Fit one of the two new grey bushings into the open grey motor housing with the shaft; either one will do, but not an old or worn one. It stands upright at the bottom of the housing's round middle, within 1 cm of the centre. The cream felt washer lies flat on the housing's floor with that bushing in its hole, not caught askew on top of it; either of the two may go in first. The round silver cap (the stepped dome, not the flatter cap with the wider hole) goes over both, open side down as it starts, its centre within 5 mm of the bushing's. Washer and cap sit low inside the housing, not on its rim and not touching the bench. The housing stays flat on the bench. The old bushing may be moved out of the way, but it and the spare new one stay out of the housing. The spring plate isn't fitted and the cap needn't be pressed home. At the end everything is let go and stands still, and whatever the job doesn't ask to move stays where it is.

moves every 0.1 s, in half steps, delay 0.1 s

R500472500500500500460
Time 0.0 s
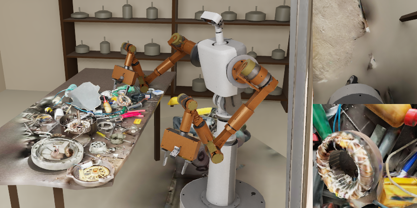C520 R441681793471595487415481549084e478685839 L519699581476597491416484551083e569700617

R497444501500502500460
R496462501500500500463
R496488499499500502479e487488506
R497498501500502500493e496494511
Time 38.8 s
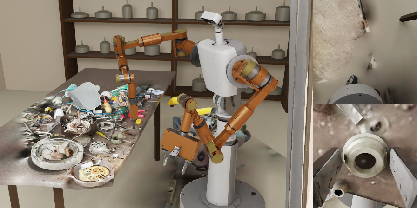C520 R467708718500600500483500599036e444615797 L519699581476597491416484551083e569700617

R500440500
R500404500
R498438499
R498484499
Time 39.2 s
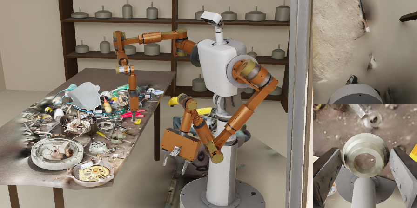C520 R468697718500600500483500599036e443610797 L519699581476597491416484551083e569700617

hold
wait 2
R498500495e503500492
R490502480500504500500e505502481
R478504460500508500500e510502465
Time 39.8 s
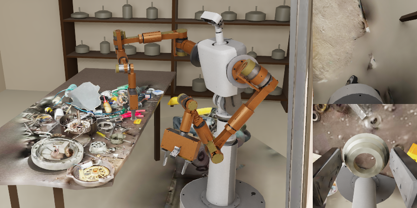C520 R467694717500600500484500599036e444608796 L519699581476597491416484551083e569700617

R474506442500508500500e516504450
R469504427500510500500e521504437
R467506422500512500500e525504430
R466506418500514500500e532504424
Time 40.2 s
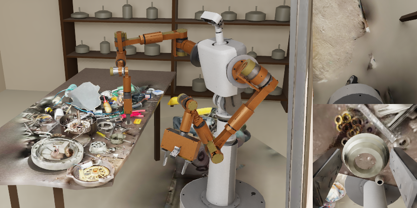C520 R461696706500600500490500600036e446609788 L519699581476597491416484551083e569700617

R468506418501514498500e537506422
R471506421500514500500e541504421
R474506425500516500500e545504423
R478506432500514500500e547504428
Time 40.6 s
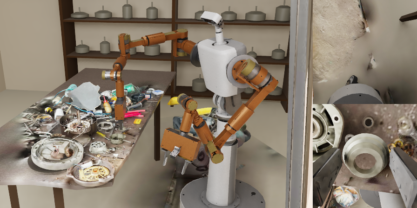C520 R453697687500600500503500600036e455610770 L519699581476597491416484551083e569700617

R482506444500512500500e545502435
R487502455500512500500e541500445
R490502462500510500500e538502454
R494502475500506500500e529502468
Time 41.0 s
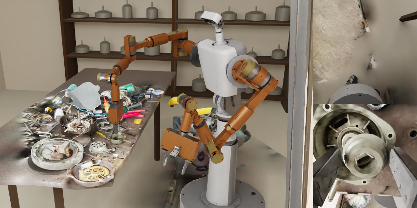C520 R448698676500600500512500599036e463610758 L519699581476597491416484551083e569700617

R498500487e517500483
R500500494e506500494
hold
hold
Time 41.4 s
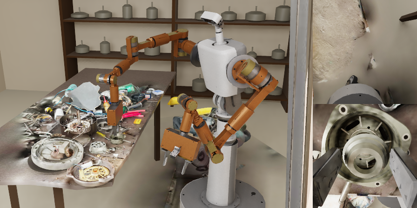C520 R448698673500600500514500599036e467610754 L519699581476597491416484551083e569700617

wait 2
R502506501
R502512501
R500514500
R500512500
R502510501
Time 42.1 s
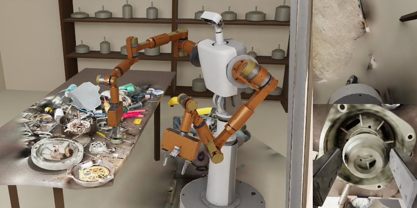C520 R448700673501600500514500599036e467611753 L519699581476597491416484551084e569700617

R503508499
R501508498
R500506500
R499506502
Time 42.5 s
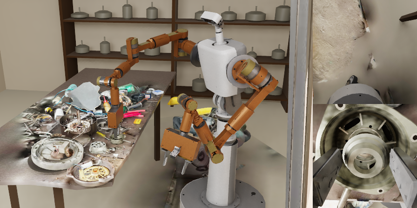C520 R449702673501600500514500599036e467613753 L519699581476597491416484551084e569700617

R498506499
R498506499
R500506500
R500506500
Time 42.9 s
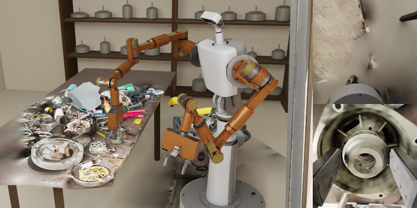C520 R448703673501600500514500599036e468613753 L519699581476597491416484551084e569700617

R500504500
R500504500
R500504500
R500504500
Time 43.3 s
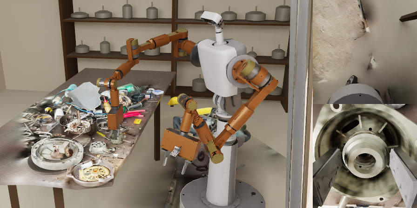C520 R448704673501600500514500599036e468614753 L519699581476597491416484551084e569700617

R498506499
R497506501
R500504500
R500504500
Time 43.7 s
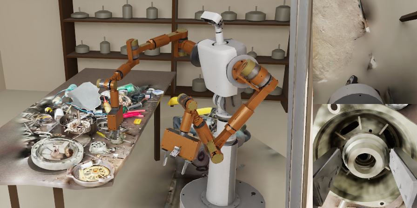C520 R448705673501600500514500599036e468614753 L519699581476597491416484551084e569700617

R500504500
hold
hold
hold
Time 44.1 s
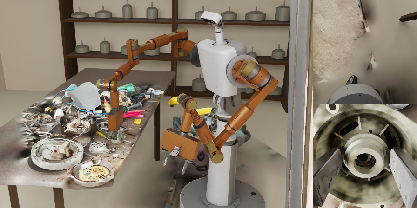C520 R448706673501600500514500599036e468615753 L519699581476597491416484551084e569700617

hold
R498502499
R499504497
R501504498
R501504498
R500504500
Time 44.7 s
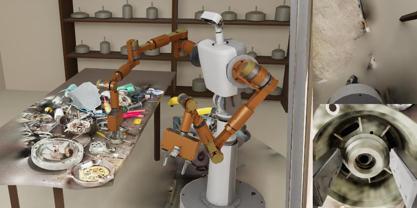C520 R448706673500600500514500599036e469615752 L519699581476597491416484551084e569700617

R500504500
R500504500
R500500500
hold
hold
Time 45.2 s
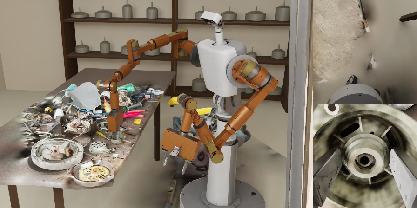C520 R448707673501600500514500599036e469615752 L519699581476597491416484551084e569700617

hold
R500502500500500500514
hold
R500498500500500500495
